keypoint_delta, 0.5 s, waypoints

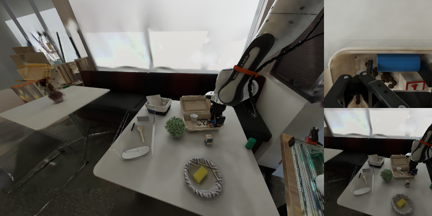R 314 493 524, 0 100 -1, 1 -1 -100, 70. Camera 518, -4 56 83, 100 7 0

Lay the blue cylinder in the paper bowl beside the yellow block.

R500500500501499457500500544
